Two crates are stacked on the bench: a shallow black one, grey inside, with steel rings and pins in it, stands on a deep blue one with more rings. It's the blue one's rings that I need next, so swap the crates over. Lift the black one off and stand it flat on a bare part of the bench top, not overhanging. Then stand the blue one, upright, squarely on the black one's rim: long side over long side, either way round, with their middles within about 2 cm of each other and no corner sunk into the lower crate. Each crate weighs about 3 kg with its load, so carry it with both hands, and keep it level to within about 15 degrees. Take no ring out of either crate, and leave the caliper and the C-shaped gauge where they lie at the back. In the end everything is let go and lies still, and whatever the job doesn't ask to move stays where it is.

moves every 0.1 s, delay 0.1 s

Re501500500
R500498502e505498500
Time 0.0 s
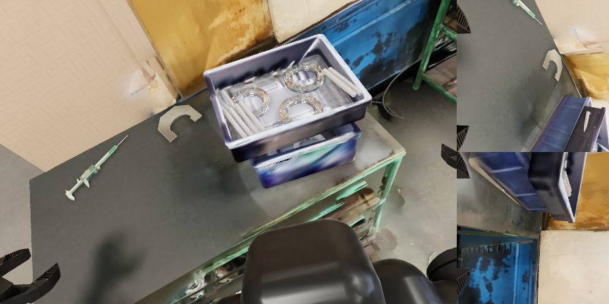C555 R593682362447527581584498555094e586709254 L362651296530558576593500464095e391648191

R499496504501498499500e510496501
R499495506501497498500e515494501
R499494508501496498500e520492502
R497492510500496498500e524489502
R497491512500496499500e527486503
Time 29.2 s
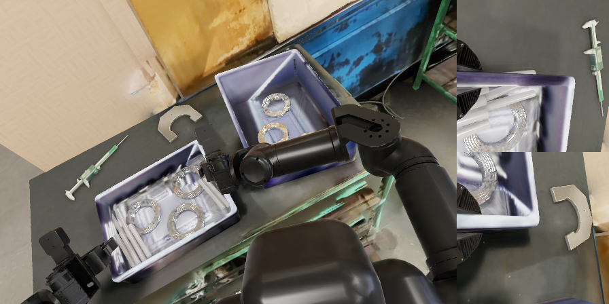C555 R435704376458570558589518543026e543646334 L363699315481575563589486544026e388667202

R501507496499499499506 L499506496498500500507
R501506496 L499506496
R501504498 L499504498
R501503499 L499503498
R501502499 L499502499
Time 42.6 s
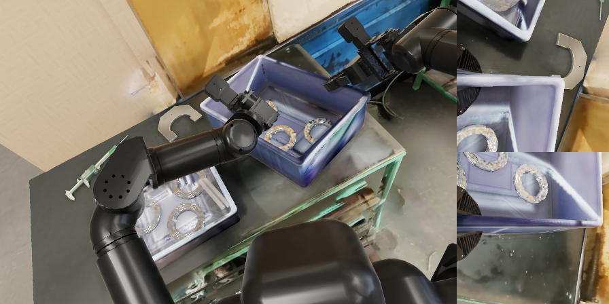C555 R532687420441573534563515576016e593614323 L458684391457578545566493575013e422619309

R494486515503495503490 L501488500504494500490
R495489514503495503490 L502490499504494500490
R496489513503496502490 L503491500503494500490
R496489513502496502490 L503491500503495500490
R497489511502497502490 L501491502503496500490
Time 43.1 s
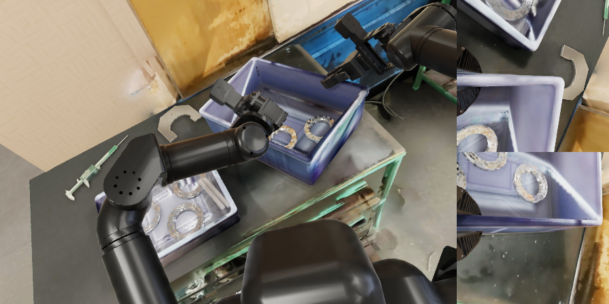C555 R530688424438573529555515582016e587617327 L460684388452578541558493581013e426618310

R497489510503498502490 L501492503503497500490
R498490509503498502490 L501493503503497500490
R497490509503498502490 L501493502503496500490e508493500
R497491509502498502490 L501493502503496500490e508493500
R497492508502498502490 L500493502503497500490
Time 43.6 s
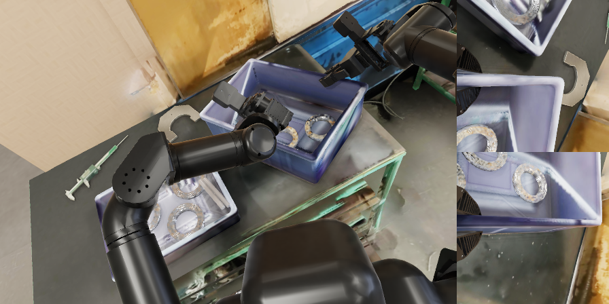C555 R530689426436572526552515584016e584619329 L461684386450577539554492584013e429618311

R497493508502498502490 L501494501503498500490
R497494508502498502490 L501495500502497500490
R498494507 L501495501
R499496506502499501490 L501496501
R498497505 L501498501
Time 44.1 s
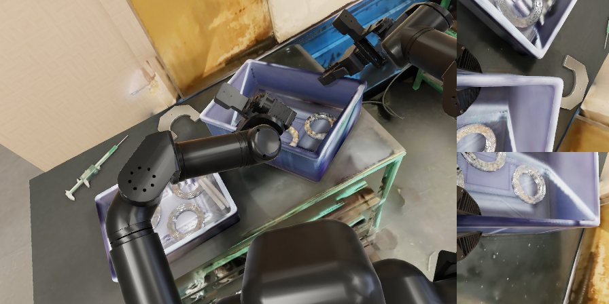C555 R529688428434571524548516586017e581622331 L461684386449577539551491586014e432618311

R499499505 L501499500501498500490
R499500505502500501490 L501501500
R498502505501499501490 L501502499
R499503504 L502503499500499500490
R499503504 L501503499
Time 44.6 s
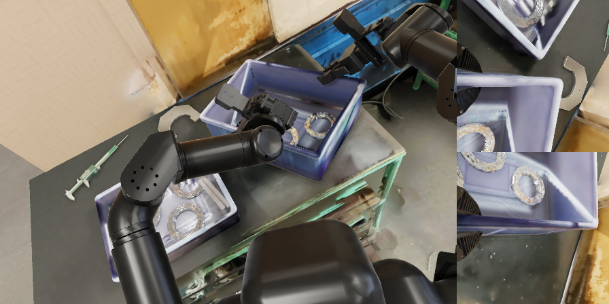C555 R528688429432570523546515588017e580624332 L462684386448576539549490587014e433618312

R500500500 L500500500
R500500500
R500500499
hold
hold
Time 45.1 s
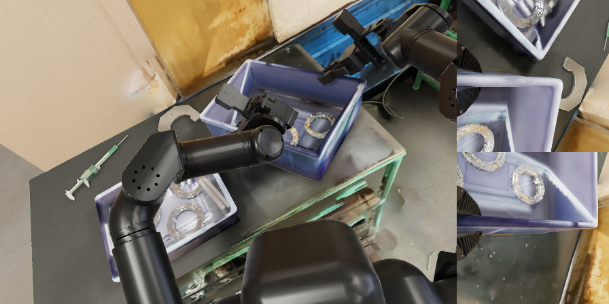C555 R528688429432570524546515588016e580624331 L462684386447576538549490587014e433618312

hold
hold
R500500499499499500522 L500500500500500500525
R500500499499499500522 L500500500500500500525
R500500500500500500519 L500500500501500500521
R501500501500500500508 L500500500501500500508
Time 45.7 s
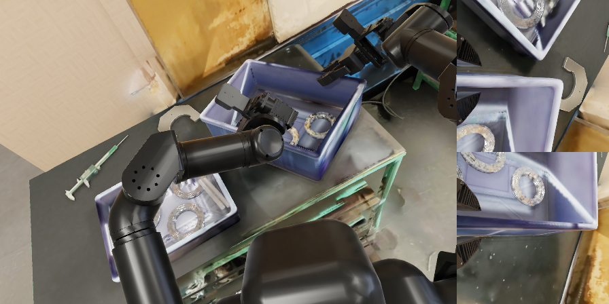C555 R528688428432570523545515588033e580624331 L462685386448576538548490587033e433618312

hold
hold
hold
hold
R499493500 L500493500
R500486500 L500486500
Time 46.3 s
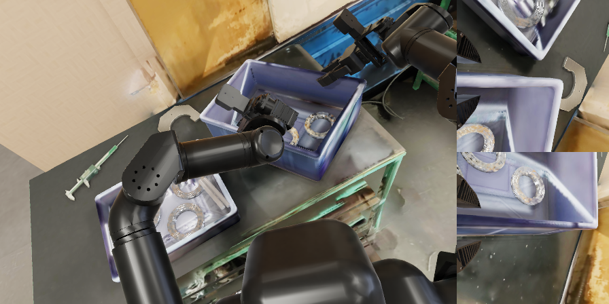C555 R528688429432570523545516588037e580623331 L462684386448576539549490587037e433618311

R500475500500503500510 L500474502500503500510
R501469499500506500510 L500467503501505500510
R502473494500512501516 L498472507503511500516
R502482490499518501511 L498482510503517500511
R500490484498515501507 L495491510502516500507
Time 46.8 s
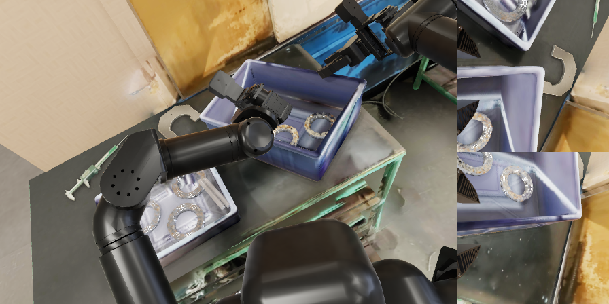C555 R530678428437570532558516580051e585615327 L461674388453575546560488579050e427612308

R499492483498512501500 L496495511502514500500
R501496485499512501500 L496498510502512500500
R500495485499512501500 L495498510502512501500
R501496484498512501500 L495498511502513501500
R501495486499512501500 L494497511502512500500
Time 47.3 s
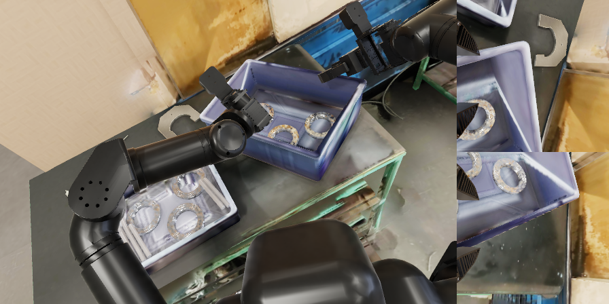C555 R531676421445571544575518563055e596609320 L459672393465573559577486563055e417611304

R501496485499512501500 L494497511502511500500
R501496485499512501500 L494498511502512501500
R501496486499512501500 L494498511502512501500
R501496486499512501500 L492497512502511501500
R501496486500512501500 L493496512502512500500
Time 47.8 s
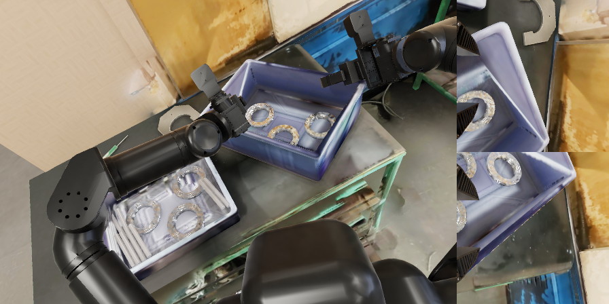C555 R534675413459572555589520541055e604609314 L457672400481570568590485540055e408611299

R501496486500512501500 L493497512502511500500e487504493
R500496485499512501500 L492497512502511501500
R501496485499512500500 L494499512502512500500
R501496486499512500500 L492498512502511500500
R501497486499512501500 L492497512502511501500
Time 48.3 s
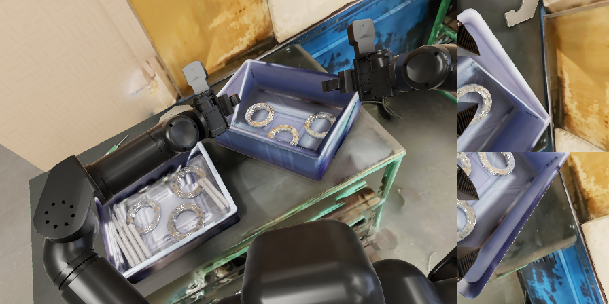C555 R535674407472573562596520521055e609610310 L456671405496568573597485519055e403612296

R501497486499512501500 L493496513502512501500
R501497485499512501500 L492497513502511500500
R501496486499512501500 L491496513502511500500
R502497485499513501500 L491497512502511501500
R502497486499512500500 L491496512502511501500
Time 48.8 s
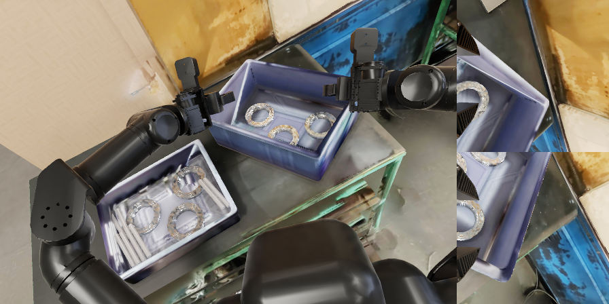C555 R537673400486574566598521497055e610610308 L454671410514566574599485495055e402613294

R501498486499511500500 L493497512502511501500
R500497488499511501500 L493497512502509501500
R500499488499509501500 L494499510501508500500
R500499490499508500500 L495500508501507500500
R500499490499508500500 L495500508501507501500
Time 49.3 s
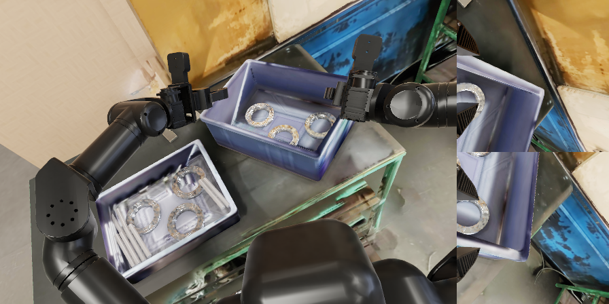C555 R539672394500575566595521476055e609609309 L451670416528564572596486475055e403613296

R500498491500507500500e498505505 L497501507501507501500
R501500492499506500500e499506505 L496500507501506500500
R500500493499506501500 L497501506501505500500
R500499494499505500500 L496500506501504501500
R500499494499504500500 L498501505501504500500
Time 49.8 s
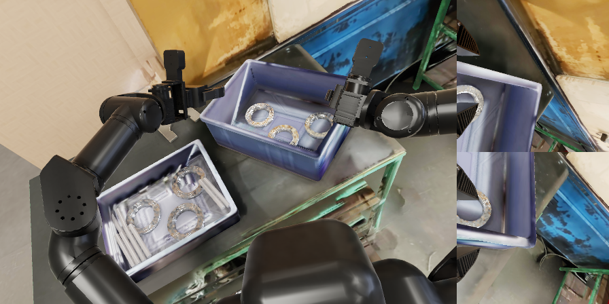C555 R540672389510576564590521462055e607610312 L450670419537562569592487462055e405614298

R501499495500504500500 L498500504500503500500
R500500495500504500500 L498501504500503501500
R500500495499503500500 L499499504501504501500
R500500495499503500500 L498501504501503500500
R500499496500504501500 L497501505501503500500
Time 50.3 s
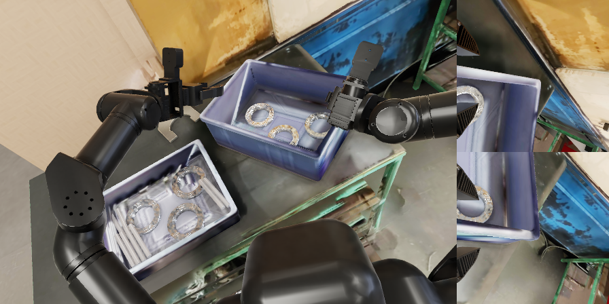C555 R540672387514577563587520456055e605609313 L449669421542562567589488455055e407614299

R500499495500504501500 L498500504500503500500
R501500495499504500500 L498500504500503500500
R500500495499504500500 L498500504501504500500
R500499496500504500500 L498501505501503501500
R500499495500504500500 L498500505501503501500
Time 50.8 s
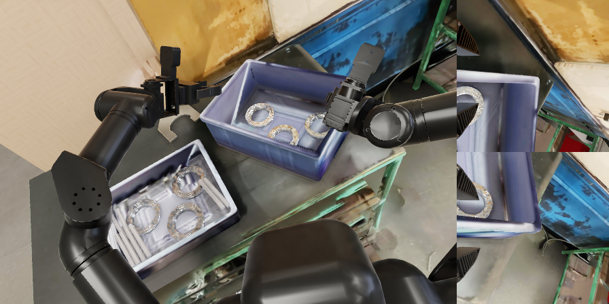C555 R541671385518577561584521449055e603608314 L448670422546561564585488449055e409616301

R500500495499503500500 L499500504501504500500
R500500496 L497501503
L499501502
hold
hold
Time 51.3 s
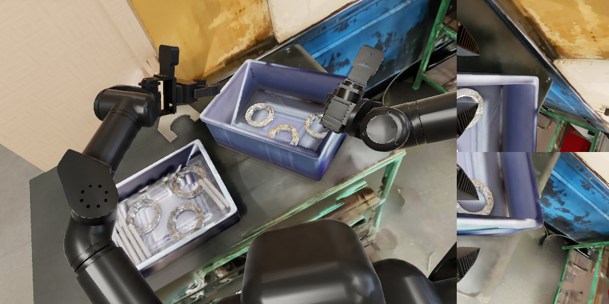C555 R541671384520577560582520447055e602607315 L447670423549561563584489446055e410617302

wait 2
R500505503500501500492 L502505502500500500493
R500510507500501500492 L504511503500500500493
R499511507500500500494 L504512502499500500494
R500511506 L503511502
R500511506 L503510502
R501512506 L503511502
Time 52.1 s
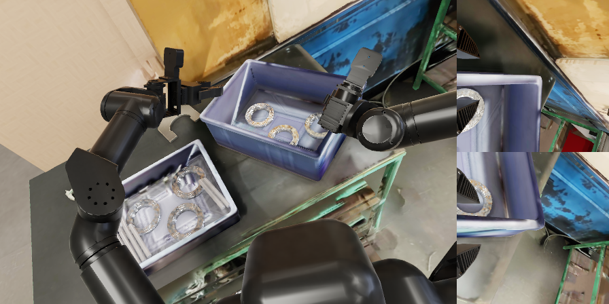C555 R541675386521577560581521446048e600609316 L449673425549561563583489446048e411619304

R501510506 L503510502
R500509505 L503509502
R500508504 L502507502
R500508503 L502506502
R501507503 L502506502
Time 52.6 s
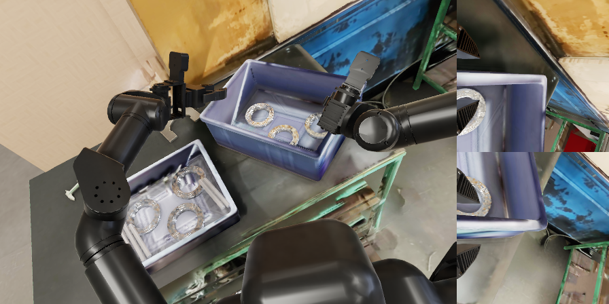C555 R541680388521577560581520446048e599610318 L451678426549561562583489446048e413621305

R501507503 L501507502
R501506503 L501506501
R500506503 L501505501
R500505503 L502504501
R500505503 L502504501
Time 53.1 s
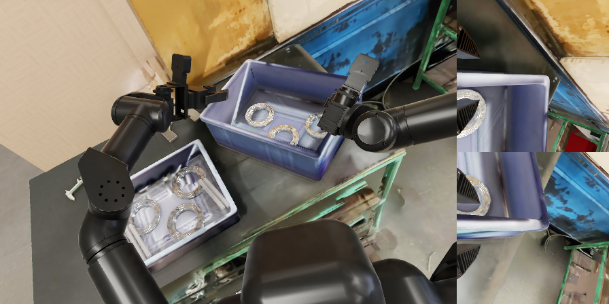C555 R541682389521577560581520446048e599611319 L452681426549561563583489446048e413623306

R500505503 L501504501
R500504502 L500503501
R501504502 L500504501
R501505502 L501504502
R501506502 L501504501
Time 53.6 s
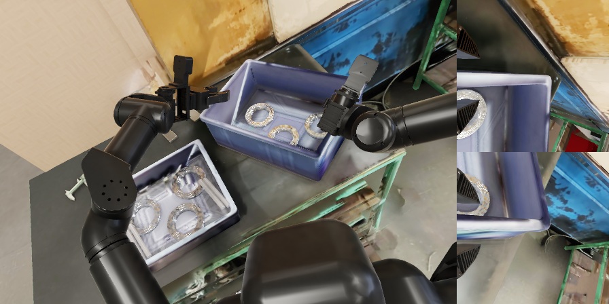C555 R541684390521577560581520446048e598612319 L452683427549561563583489446048e414624307

R500505502 L501504501
R500505503 L501504501
R500505503 L501505501
R501505502 L501503501
R500503501
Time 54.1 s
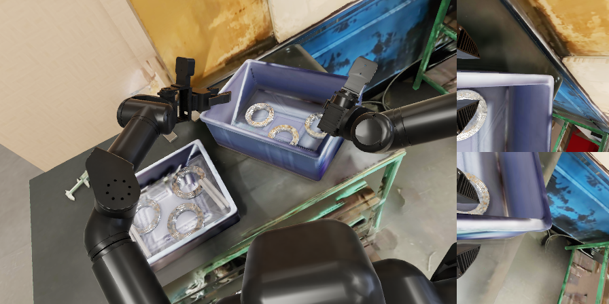C555 R541686391521577560581520446048e598613320 L453685427549561563583489446048e415625307

hold
hold
hold
R500501501500500500460 L500500500500500500460
R500501501500500500460 L500501500500500500460
R500500500500500500462 L500501500500500500462
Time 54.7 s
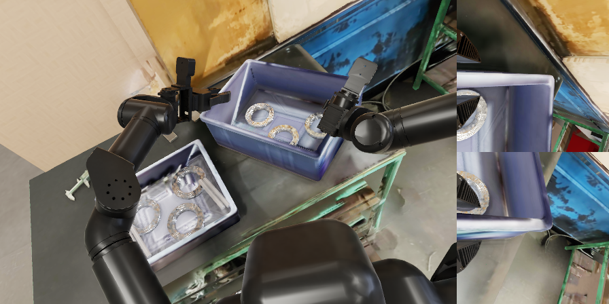C555 R542686391521577560581520445030e598613320 L453685427549561563583489446028e415625307

R500499500500500500479 L500500500500500500481
R500499499500500500479 L500500500500500500482
R500499499500500500479 L500500500500500500482
L500500500500500500482
R500497500 L500498500
R500495500 L500496500
R500489500 L500491500
R500483500 L500485500
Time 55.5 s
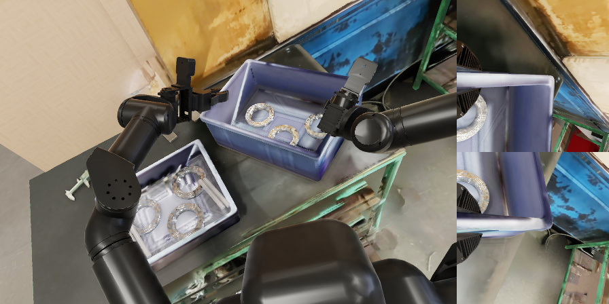C555 R542686391521578559582519445021e598613320 L453685427548561562583489446018e415625307

R500472502 L500473501
R499462505503500501490 L499462504
R497453508504500502490 L497449506503499499490
R495448509505500503490 L495441507504498499490
R494447508505500503490 L494441506505498499490
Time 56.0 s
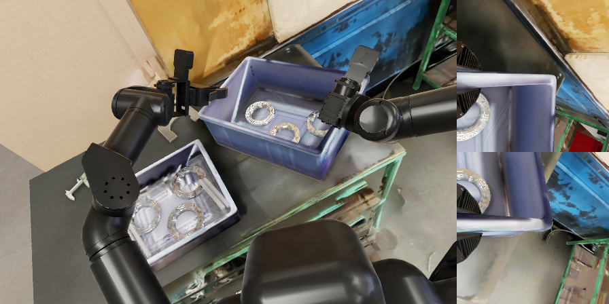C555 R542677389522580556582516445020e600609317 L453677425548565559583487446018e416620307

R494449508504499503490 L493443504504498499490
R491454507504498503490e503493494 L488449498504497499490
R489457506504497502490 L485451494504495499490
R490469505504498502490 L487464494504496499490
R493478505504499502490 L492473498504498499490
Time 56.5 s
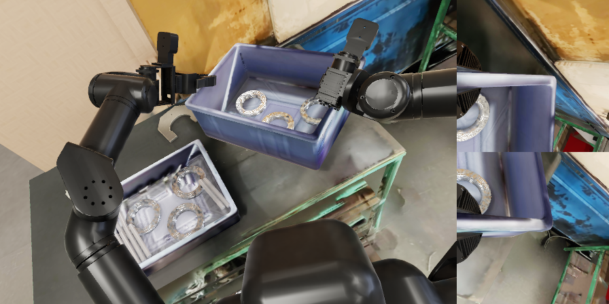C555 R539661389519580557584516449020e600605314 L448661422545565562586488450018e414611302

R495483505504500502490 L495479500503499499490
R496483505504500502490 L495479501504499499490
R495482505504500502490 L495478501504498498490
R495482505503499502490 L495479501504498498490
R496482505503499502490 L496478502504499499490
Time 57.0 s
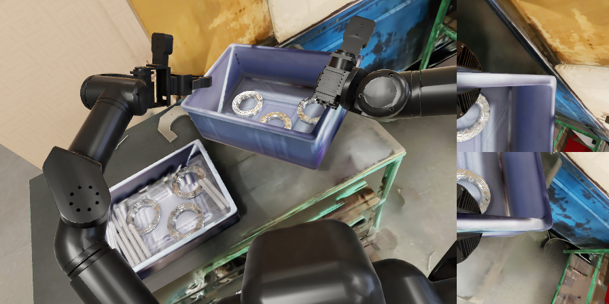C555 R537660389518580557585516450021e600604314 L446660420544565562587488452018e411609300

R496483505504500502490 L497477502504499499490
R496484505504500502490e502502500 L497477502504499499490
R496484504504500502490e502503500 L496479502504499498490
R496484505504500502490 L497479502504499499490
R497484505504500502490 L497479502504499499490
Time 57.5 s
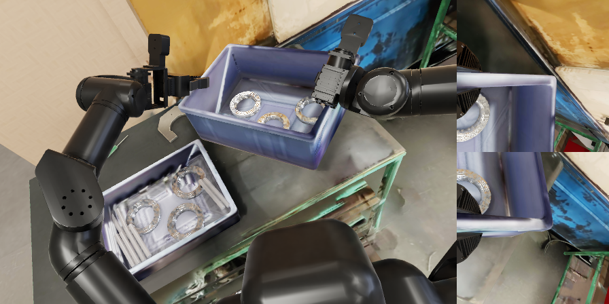C555 R536659388517580557586516452021e600605315 L444659418543565563587488453018e409608298

R497484505504500502490 L497478502504499499490
R497484505504500502490 L496479501503499498490
R496484505504500502490 L496478501503498498490
R496483505503500502490 L496478502504498498490
R497484505503500502490 L497479503504499499490
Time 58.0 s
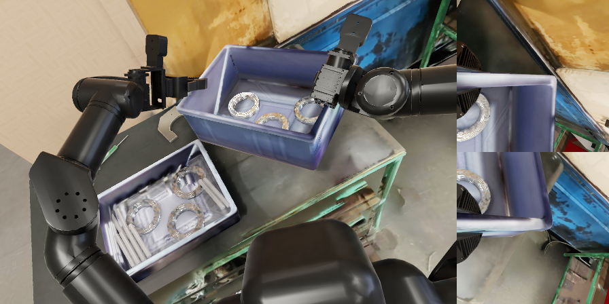C555 R535658388517580558586516452021e600605315 L443658417542565563588488454018e408608297

R498485505504500502490 L499479505504500499490
R499485505504500502490 L500479505504500499490
R499485505504500502490 L500480505504499499490
R498485505504501502490 L499480505504499499490
R498489504503501502490 L499485504504500499490
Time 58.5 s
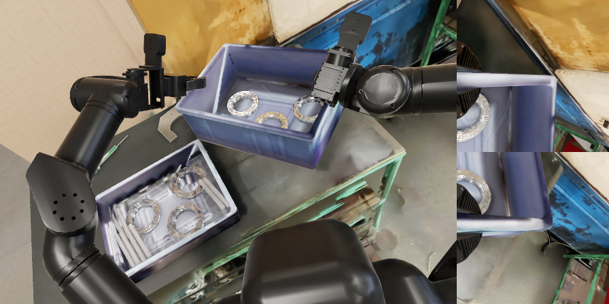C555 R535656389516579559586518453021e600605314 L443656417541565564588489454018e408607296

R499494502 L500491502
R500497502 L501495501
R501498501 L501496501
L501497500
L501498500
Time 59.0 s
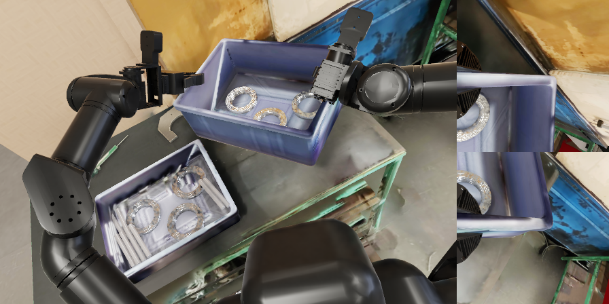C555 R534654389515579560586519453021e600604314 L442654418542563566588489454018e407607295

hold
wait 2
R497500499500499500490 L496500496500499499490
R493500499500497500490 L492500492500498499490
R491501498500496500490 L489500490500497500490
R490502497500497499490 L489500490500497501490
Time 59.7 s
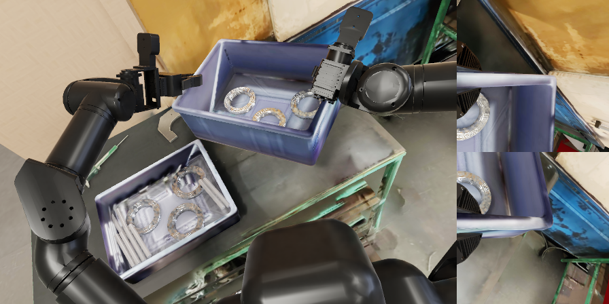C555 R533654389514578561587520454021e600604314 L441653416541562567589488456018e404606293

R490502496499497499490 L489501489499497501490
R491503496499497499490 L490502491
R491503497499496500490 L490503491499498500490
R490504497499496500490 L489503489500497500490
R489503497499496499490 L488503488500497500490
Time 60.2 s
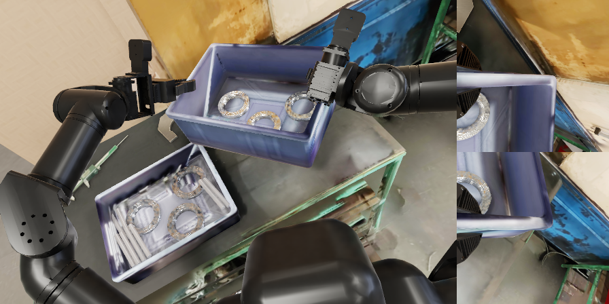C555 R530653389511578561588520458021e598604315 L436653411538562568591489460018e399606288

R489503497499496499490 L489502489500497501490
R490503497499497500490e498505505 L490502490500497501490
R490503496499497500490e498505505 L490502489
R490503497500496499490 L490503489499498500490
R490502497500496499490 L490502489499497500490
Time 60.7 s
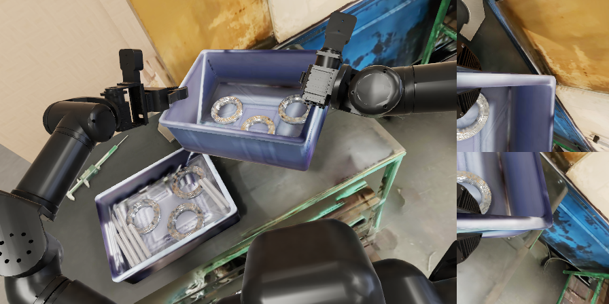C555 R525654388508578562590520462021e597605316 L430652405535562571593489464018e393606281

R490502497500496499490 L489503489499497501490
R489503496499496499490 L489503489499497501490
R489503496499496499490 L489504489
R488503496499496500490 L488504489500497501490
R488503497499496500490 L489503489500497501490
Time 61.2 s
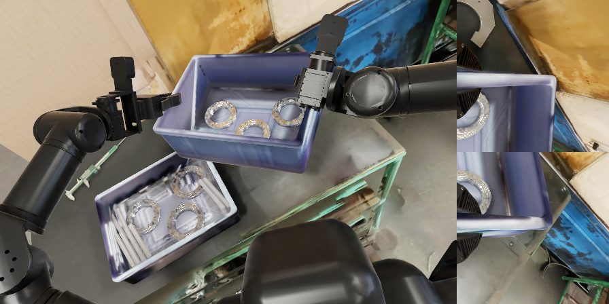C555 R521653387506578562592520466021e596604317 L426652401532562572594488468019e389606276

R489503497500496499490 L489504488499497500490
R490502497500496499490e497505505 L490503488
R490503497499496499490e498506505 L491503490499498501490
R490503497499497500490 L491503490500497501490
R490502497500497500490 L490503489500497501490
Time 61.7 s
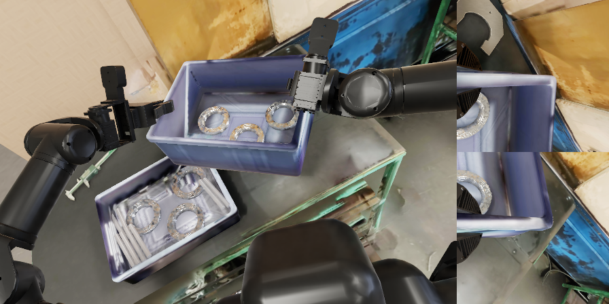C555 R516654386502578562594520471021e594605319 L420652395528562573596488474019e385608270

R489502496500496500490 L490504488
R489502497499496500490 L490504488499498501490
R489503497499496499490 L490504488499497501490
R489502497500497499490 L490504489499497501490
R488502496500497500490 L490504489499497501490
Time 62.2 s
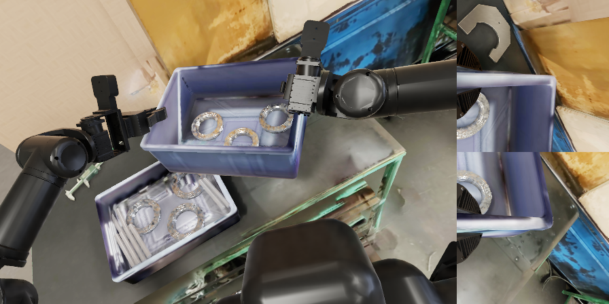C555 R512654386499578562595520476021e592605320 L415652389524562575597488478019e381610264

R489502497499496500490e496505505 L490504489
R489502497499496500490e496506505 L490504489499498501490
R489502497500497500490 L491504489500497501490
R489502497500497499490 L490504488500497501490
R488502497500496499490 L490504488499497500490
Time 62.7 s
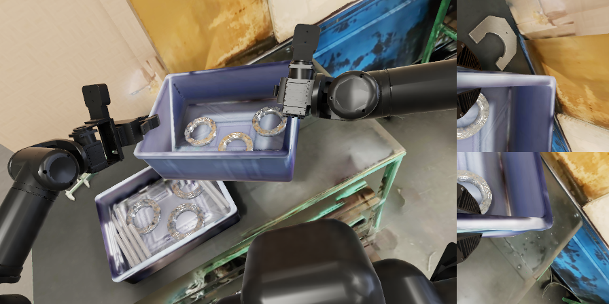C555 R507654384496578562596520481021e590606321 L410652384520562576598488483019e378613258

R489502498500496500490 L491503489
R489502497500496500490 L491503489499498501490
R488502497499496500490 L490503488500497501490
R488501497499497499490 L490503489500497501490
R489502497499497499490 L491504489499497501490
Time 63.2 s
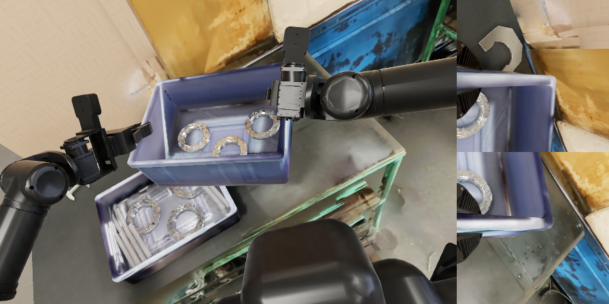C555 R502654384493578562597520486021e588606322 L405652378517562577599488488019e376617252

R489503497500497500490e496507505 L492503489
R489503496500496500490e496508506 L491504488499498501490
R488503496499496500490 L491504488499497501490
R488502496499496499490 L491504488500497501490
R487502496499496499490 L490503489500497501490
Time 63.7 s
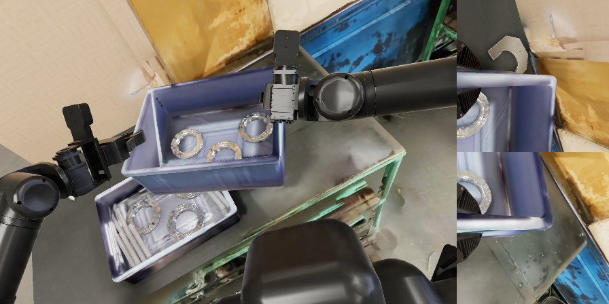C555 R497654383490578562597520490021e585607324 L401653373513562577599488493019e374621247

R488502496499496500490 L491503489499498501490
R489503496500497500490 L492502489499498502490
R489502498500496500490 L492502488500497502490
R488502500500495500490 L493502488500496502490
R489501501500495500490e496507505 L494501488500496501490
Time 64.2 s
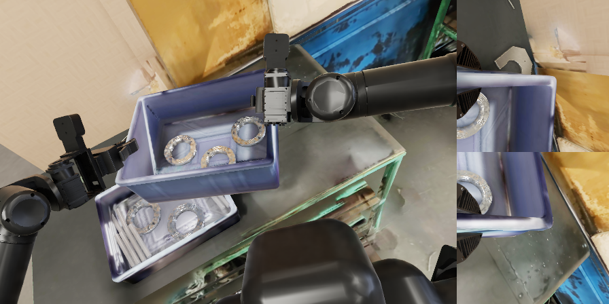C555 R491654382486578561598520496021e582607325 L396653366508562578599488499019e373627242

R489501500500495500490e496508505 L494501487500496501490
R488502499499495500490 L494501487499496502490
R488502500499495500490 L494500487499496502490
R488501500500495500490 L493500488500496502490
R488502500500495500490 L494501488500497502490
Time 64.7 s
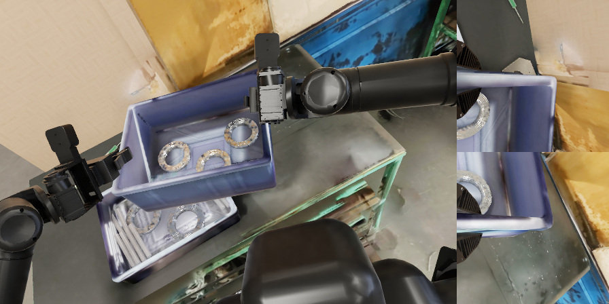C555 R486654383481578560598520504021e580609327 L393653359502562578599488508019e372634238

R488502499499495500490 L494500487500497502490
R488502499499495500490e495508505 L494500487500496502490
R488502499499495501490e495509506 L494500487500496502490
R487503498499495501490 L494500487500497502490
R487502499500496500490 L494500488500497502490
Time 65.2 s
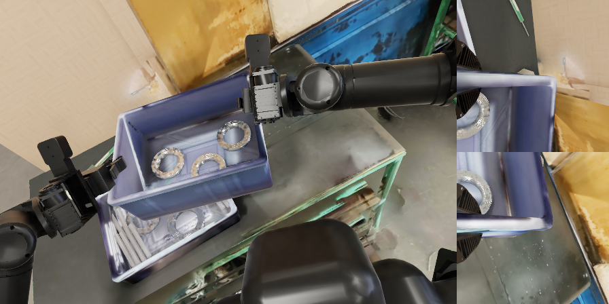C555 R480655384476578558597521512021e577611328 L389653353495562578598489515019e372640234

R487502499500496500490 L495500488500496502490
R487502499499495500490 L495500487500496502490
R487503498499495500490 L494500487500497502490
R487502497499496500490e493510505 L494499488500497502490
R487503497499496500490e493511506 L494500488499497502490
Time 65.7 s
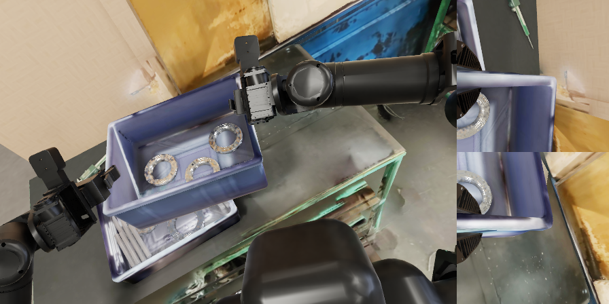C555 R475655384472578556596521519021e574611329 L386653347490562578597489522019e372646231

R486504496499495501490 L494500488499497502490
R486503496499495501490 L493500488500497502490
R486503496499496500490 L493501487500497502490
R486503496499496500490 L493502487499497502490
R487503496499496500490 L494501488499497502490
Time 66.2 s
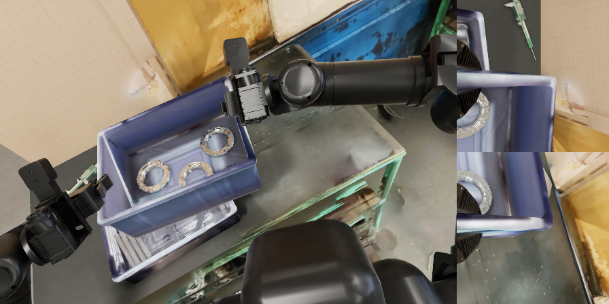C555 R468655383467578554594522525021e570614331 L382652340484562577595489529019e373652229

R486503496500496500490e491509504 L494502488499497502490
R485504495500496500490e490511505 L492502488499497503490
R485505493499496500490 L492503488499498503490
R486504493499496500490 L492502488499498502490
R485503493499496500490 L492502488499497502490
